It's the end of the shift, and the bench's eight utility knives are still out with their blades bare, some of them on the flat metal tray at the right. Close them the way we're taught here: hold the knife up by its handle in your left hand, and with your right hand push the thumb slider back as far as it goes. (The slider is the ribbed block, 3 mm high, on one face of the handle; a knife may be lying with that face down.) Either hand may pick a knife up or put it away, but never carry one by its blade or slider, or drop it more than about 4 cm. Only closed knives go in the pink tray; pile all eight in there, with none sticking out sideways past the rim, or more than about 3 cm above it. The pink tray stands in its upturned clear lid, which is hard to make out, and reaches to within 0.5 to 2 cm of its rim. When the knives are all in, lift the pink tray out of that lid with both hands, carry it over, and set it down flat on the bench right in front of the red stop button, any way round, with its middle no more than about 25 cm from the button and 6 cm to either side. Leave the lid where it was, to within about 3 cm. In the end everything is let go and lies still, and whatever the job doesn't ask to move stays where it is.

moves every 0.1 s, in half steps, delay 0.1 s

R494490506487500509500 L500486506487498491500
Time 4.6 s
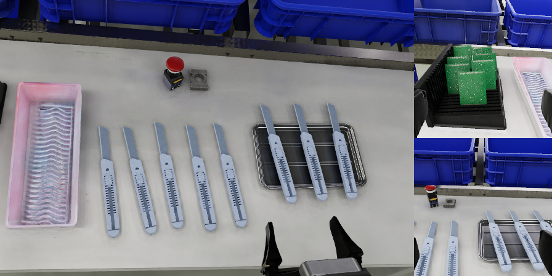C561 R569675305492514599600499508100 L427672295500517598600496501100

R487478511475500518500 L499472512473496484500
R478466520466498525500 L496452522468492477500
R470460526464496527500 L496434532470490474500
R463464531462496527500 L495438544470486472500
R459466535462494527500 L492446550470486474500
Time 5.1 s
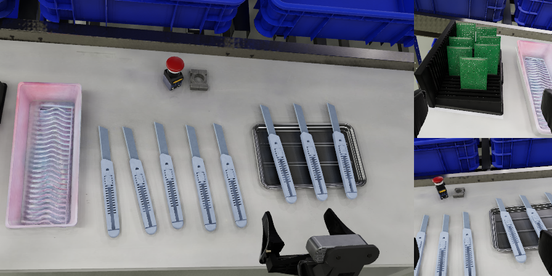C561 R565669308487534593598516508100 L425668300498543590599486508100

R453470540462494529500 L499454560470486474500
R450470544464492529500 L505460567468488473500
R446472550463492531460 L520468574468492477460
R444472554466490529460 L532474575469496482460
R444472556467490532460 L545484572471500486464
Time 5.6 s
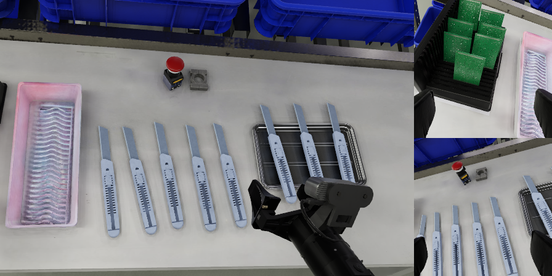C561 R554663318474554580593538505067 L426664314501566575594474521068

R444474556470490530464 L551490568473504488483
R443476558471488532477 L560494561477506490494
R441478558473488532491 L564498553479506492500
R443478558475488532500 L569498545481506492500
R442478556477488534500 L569500541482508495500
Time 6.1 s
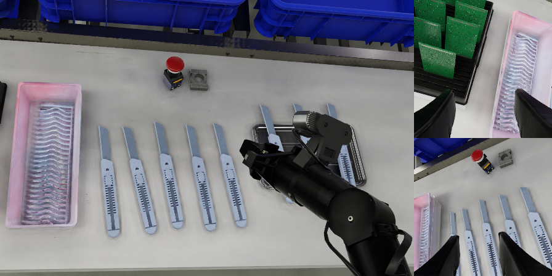C561 R545662333460563566584555498032 L438669327509581558593473524052

R444474556479486535500 L570502533484508497500
R444474554481486537500 L572504530484508499500
R446472552483486537500 L572504524486506501500
R446470548485484537500 L571504519486506501500
R449468542489484537500 L571504514488506503500
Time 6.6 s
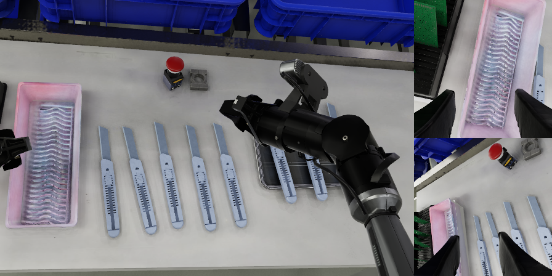C561 R538662348447564556573568491032 L452675334512588546594475522052

R449464534491484535500 L569504509488506503500
R452460526495484534500 L570504503488506503500
R454456521498484532500 L568504501490506505500
R459452513500484530500 L566504497490506505500
R459448507500482530500 L567504493489504507500
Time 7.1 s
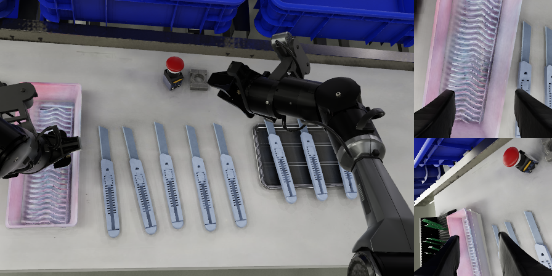C561 R534665361437559551562577486032 L468684337512593534596481519052

R462444501502482528500 L563504491491504507500
R462442497502482528500 L561502487491504507500
R464440493504484526500 L553498486493502508500
R465436489506484527500 L547494486495502508500
R467434481506484523500 L537490485495500508500
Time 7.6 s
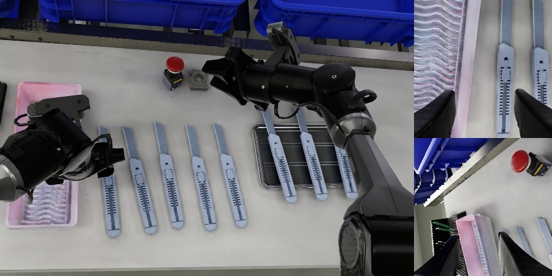C561 R532668369431555548554582483032 L485694336508597523598488516052

R470430474508484521500 L531486484498500506500
R470428468509484517500 L515474487
R471426466509484517500 L511470489502498504500
R471428466509484517500 L509468489502498506500
R471428464509484517500 L505464490
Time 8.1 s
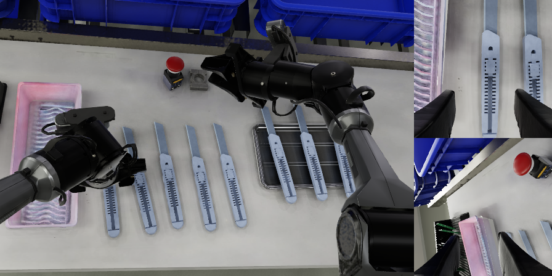C561 R531668370430553547552584483032 L491700335505598520598492515052

R475436466509486515500 L503464488
R480452472505488510500 L501462490502498504500
R487476481502490506500 L503460490
R493494489500494504500 L499458490
R496500496 L497458490
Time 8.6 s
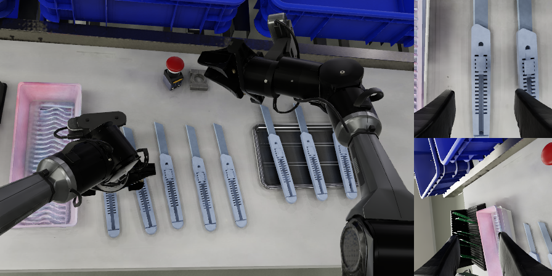C561 R528659366424547545548587490032 L495703334504598519599493515052

L499458490502498504500
L499458492
R500504498 L495454492
R500504498 L491450491
R500504498 L488448493
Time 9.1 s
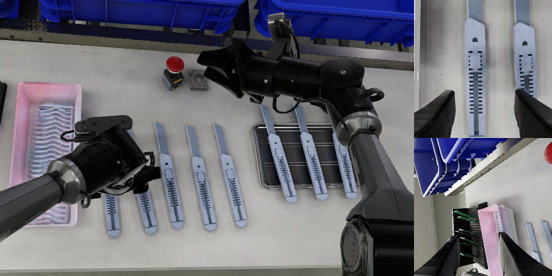C561 R528659366423546545547587490032 L496705334503598517599495515052

L488448493
L488448493
L490452495
L492462497
L496480500
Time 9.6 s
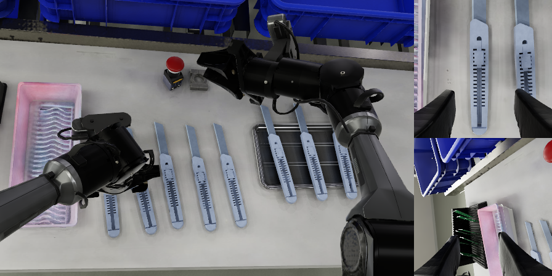C561 R528660366423547544547587490032 L495699333502598519599495516052

L498494500
hold
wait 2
L503514484
L505528466
L506546446498500500494
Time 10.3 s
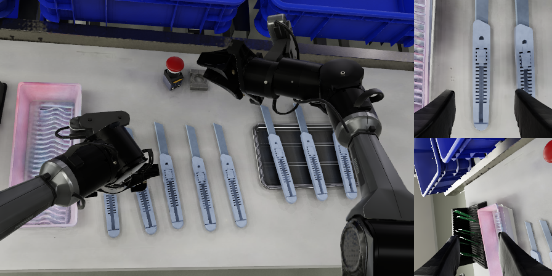C561 R528660366423547544547587490032 L495699331501598519599496516052

L509556438500502498494
L511560439500502498493
L511564441
L507572458
L504582476
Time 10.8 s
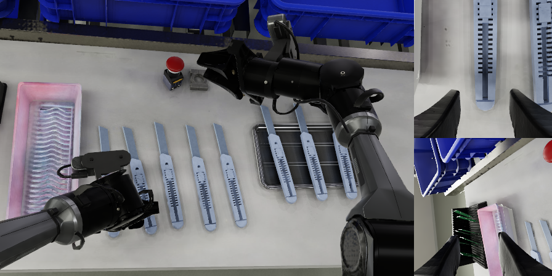C561 R528660366423547544547587490032 L496710319501598519599496515043

L501564490
L498544494
L498524494
L496516494
L496516494
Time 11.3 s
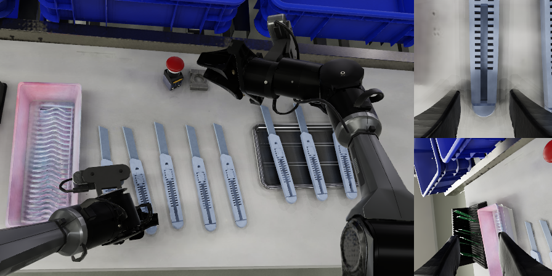C561 R528660366423547544547587490032 L497716318502598520599494515043

L496518494
L496514496
L496510496
R478506496498494500500 L498504498
R458512493496488500500
R435518487496480500500 L500502500500500500460
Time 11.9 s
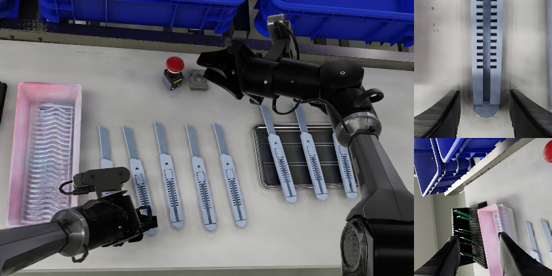C561 R528660366423547544547588490032 L496718317502598519599495515043

R419526484494474500500 L500500500500500500460
R415530481494472500500 L500500500500500500472
R413532479494472498500 L498500498500500502480
R418530476496474498500 L498470500502506494480
R422528472496474498500 L500440500505512486480
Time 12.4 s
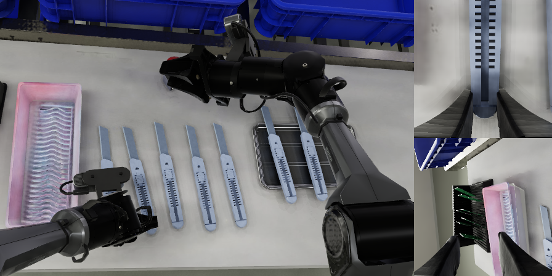C561 R510665362416547527548588496032 L496718317502598519599495515021

R447520480498480498500 L502442500505512486490
R455516481498484498500 L493432508504516480490
R459516481498484498500 L483426511502520476490
R461516483498486498500 L481430509500520478490
R459516481498484498500 L471438516498522476490
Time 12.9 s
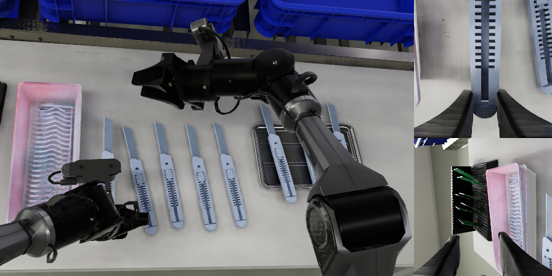C561 R501668359414548518548588498032 L493705317515597519599485503021

R458516477500484498500 L459446517494526471490
R458514477500484498500 L452444522499528466490
R460514477500484498500 L458438529507528462490
R471510484500488498500 L480452523508520471490
R477508484500490498500 L488452525514516473490
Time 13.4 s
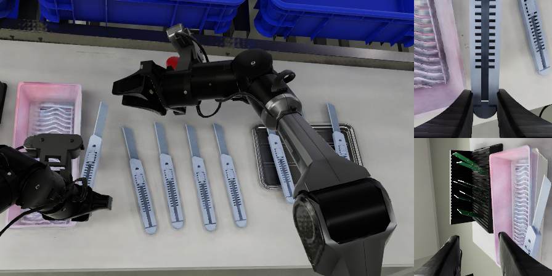C561 R494671355413548510548588501032 L483695320535593512593467486021

R479506484500490498500 L490454525516512475490
R481506486500490498500 L488452527518510475490
R485504489500492498500 L496462522514506479490
R487504489500492498500 L498466522513502483490
R489502489500494498500 L500468522513500483490
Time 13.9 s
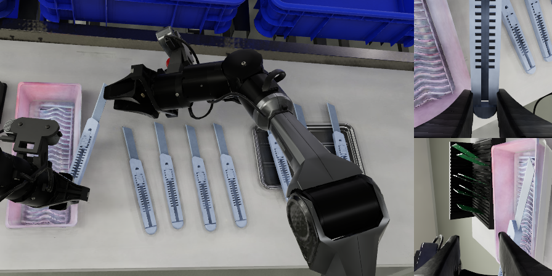C561 R492672354413548508548588502032 L479688323545588516588459475021

R489502489500494498500 L500468522513500485490
R489502489500494498500 L500470522511500485490
R489502491500494498500 L502470522511498485490
R491502491 L502472522511498485490
R491502491 L502472520511498485490
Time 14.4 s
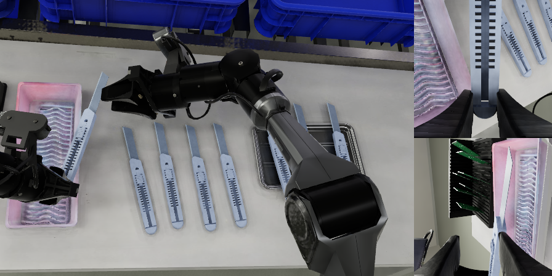C561 R491672354413548507548587503032 L477685324550584520585457470021

R491504489 L502472520509498487490
R491502491 L507476519507496488490
R493502491 L509480515505496488490
R494502494 L511482513503494488490
R494502494 L511484513503494490490
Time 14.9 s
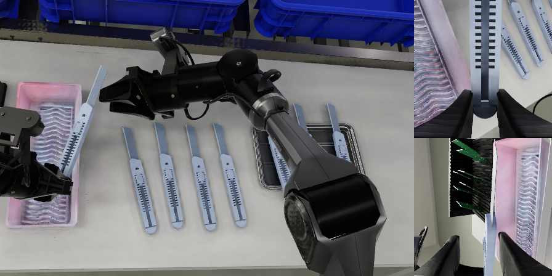C561 R490672353413548506548587503032 L476683325552583522584456468021

R494502494 L511484513503494490490
R496502496 L511484513503494490490
L509486513503496492490
L505490510502496494490
L503492510
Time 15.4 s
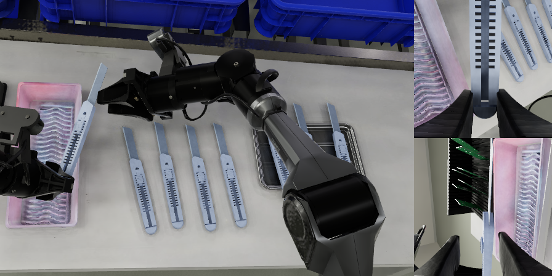C561 R490672352413549505549587504032 L477682325554581523583453469021

L501494508
L500496506
hold
hold
hold
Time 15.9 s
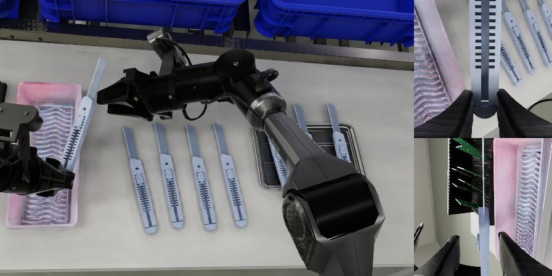C561 R490672352413549505549587504032 L477681327555580524583453469021

hold
R481522507
R463546515
R461548517
R450542522
R442532526
R464520521
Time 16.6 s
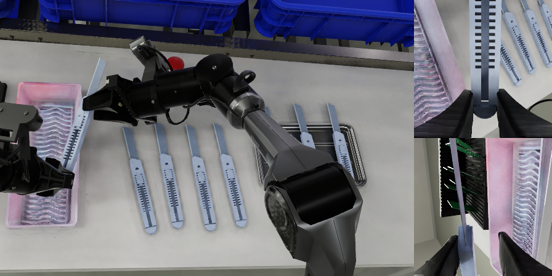C561 R482681354413549502549587503032 L477681327555580524583453470021

R493512513
R516506505
R530506506
R526504506
R522500506
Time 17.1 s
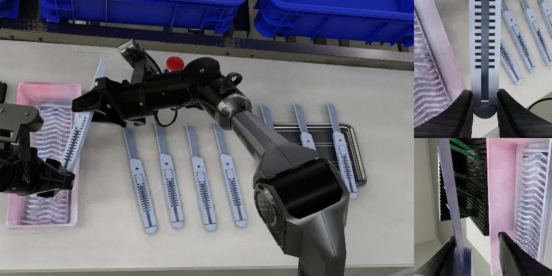C561 R479683354412548502548588503032 L477681326555580523582453469021

R513504485
R507508462502502498500
R500512446 L498498504
R493514433 L497498508
R486516421 L495498510
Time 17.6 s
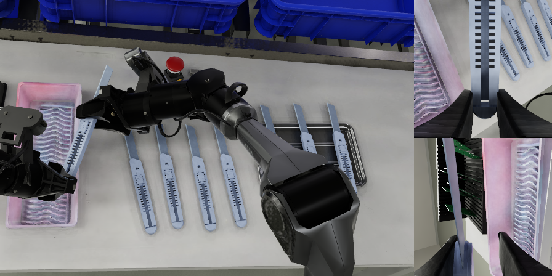C561 R480684348413548505548587502032 L478682325555580521582452468021

R486516421 L497498508
R486516421 L498496506
R486518419 L500496504
R486518417500494500500
R487520415500494498500
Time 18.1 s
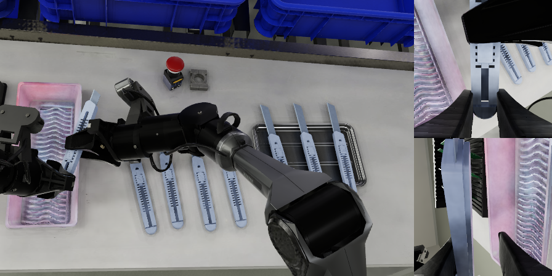C561 R477686335412548507548588501032 L477682326555580523583453469021

R491516437500494498500
R495514458502492498500
R500510476500492498500
R500510478500490498500
R500508478500490498500
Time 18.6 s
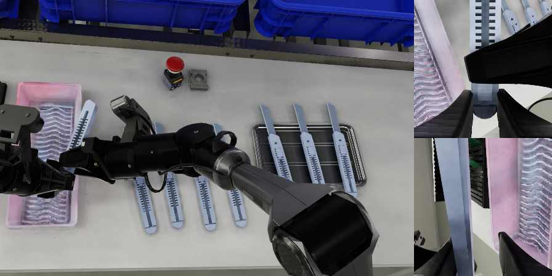C561 R476687331412548508548588501032 L477682326555580523583453469021

R502508478500490498500
R500496478500490498500
R500484480500490498500
R516472473500490498500
R531464464500490498500
R542466477500488498500 L500508496
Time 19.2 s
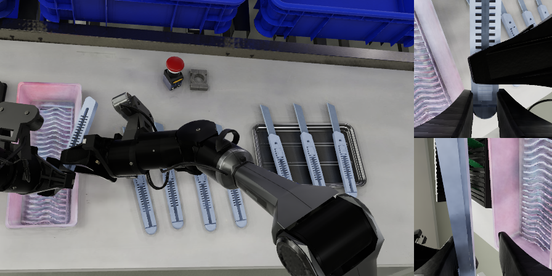C561 R478684330413548508548587501032 L477680327555580525582453469021

R546474496498490498500 L498510494
R556480526 L490522495495496510490
R559476545500498498500 L482532503493488517490
R554474554502500500500 L471542510492480527490
R550478560500502500500 L467550517491476533490
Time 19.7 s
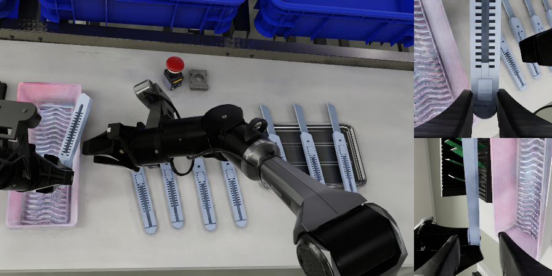C561 R488677335413548507548587503032 L475683329548583527587458475021

R545484562498502500500 L464550521493476536490
R543488562496504498500 L462548523495476536490
R540492557498504498500 L464542523498478532490
R536492553498504498500 L466540521498480530490
R531494546498504498500 L468534520498484528490
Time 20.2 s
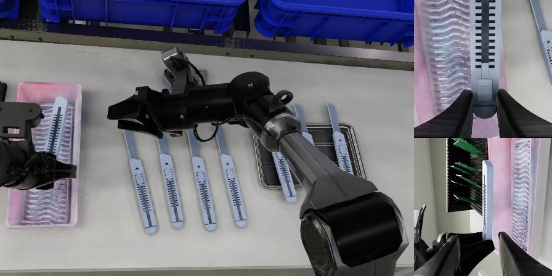C561 R495673347413548510548587502032 L469691333526592529596475492021

R527494540496504500500 L471530516498486528490
R520498526 L477522510498494522490
R518500523 L477520506498496520490
R518498523498504500500 L477518506498496520490
R516498521 L480516504499498518490
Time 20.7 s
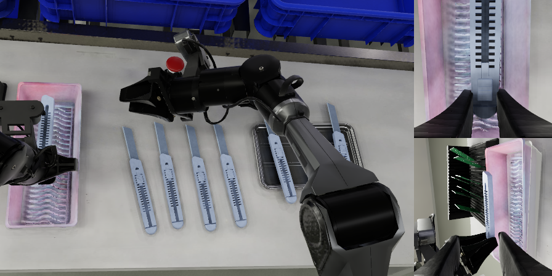C561 R499671354413548511548587500032 L465696336513595529599486504021

R515498519 L478516504501498518490
R515500517 L478514504501500518490
R515500517 L478514504499500518490
R513500513 L482510503499502516490
R511498513500504500500 L484508499499504514490
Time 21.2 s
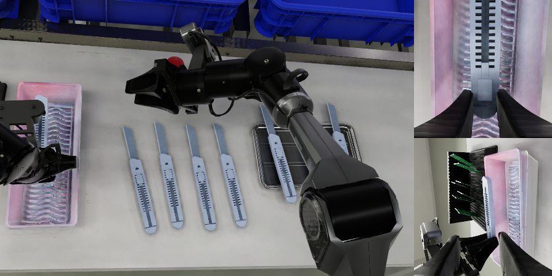C561 R501670357413548511548587499032 L464698337507595529599490508021

R513498515 L486506499501504512490
R513498517 L486504499501506512490
R511500513 L486504499501506512490
R507500509 L486504497501506512490
R506502504 L488504497499504510490
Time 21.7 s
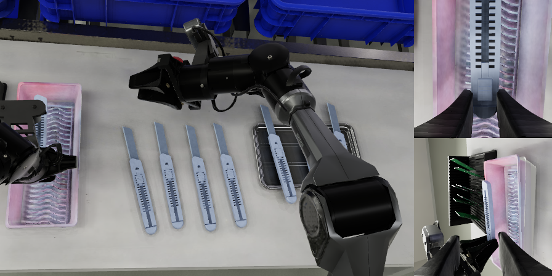C561 R502670359413548512548587499032 L463698337504595529600493507021

R506502504 L490504497500502506490
R506502504 L494504496
R506502504 L496504498
R506500504 L498502498
R504500502
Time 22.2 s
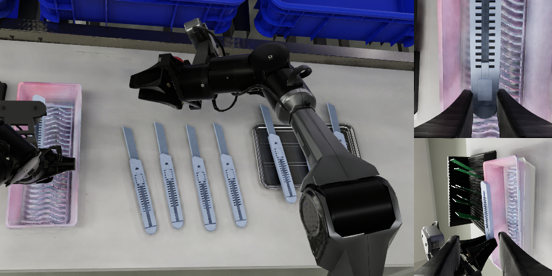C561 R502670359413548513549587499032 L462699337502596529600496506021

hold
hold
hold
L500516500
L500532500
L502550502500502500490
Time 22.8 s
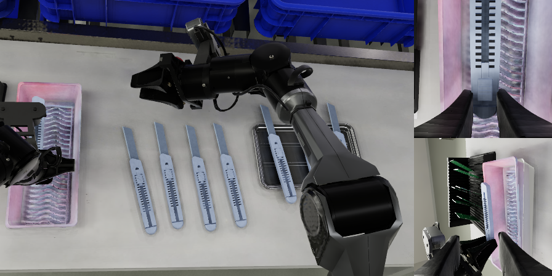C561 R502670360413548513549587499032 L462701337502596529600496506021

L504560504
L504564506
L504566506
L504544506
L502520504
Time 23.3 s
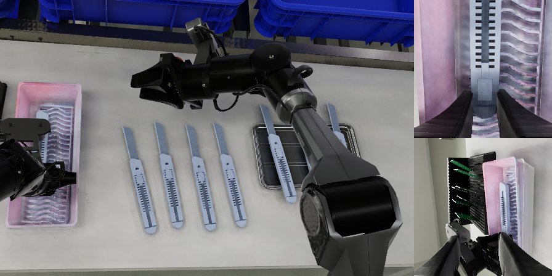C561 R502670360413548513549587499032 L462714336501596528600497505021

L502502504
hold
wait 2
L500500502500500498514
L500500502500500498511
L500500502500500500509
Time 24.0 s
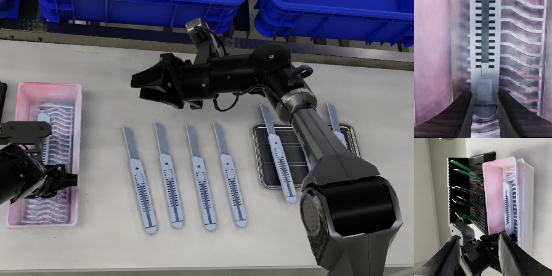C561 R502670360413548513549587499031 L462714337502596529600496505031

hold
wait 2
L500472500
L498442500
L516422503498498498500
L536416507500496496500
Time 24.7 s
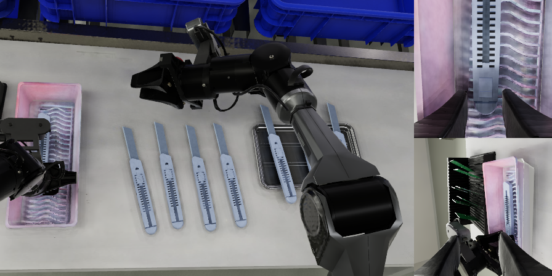C561 R502670360413548513549587499031 L462710337502596528600497505031

L560440505498494496505
L576462502498492496505
L582478500496490494506
L583490496496488496500
L583492492496488496505
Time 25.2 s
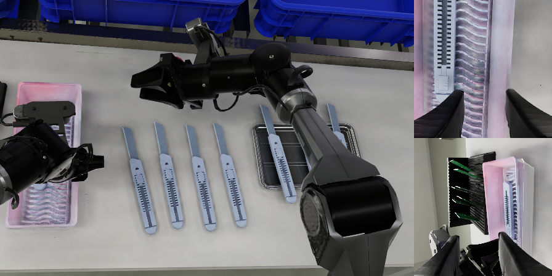C561 R502670360413548513549587499031 L475700339504596528599493509037

L583490490496488496500
L579488488496488496505
L575488486498488496500
L566490483498490498500
L560488481498490498500
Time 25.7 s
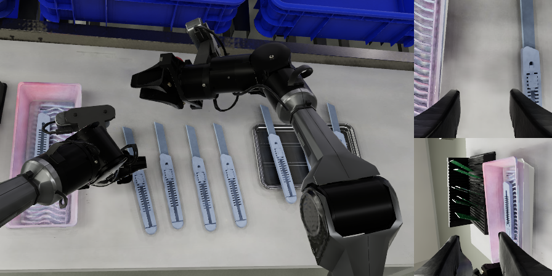C561 R502670360413548513549587499031 L492700337505596526598490516043

L550488482498492498500
L543486483498492498500
L527488488
L523488490500494500505
L523486490500496500505
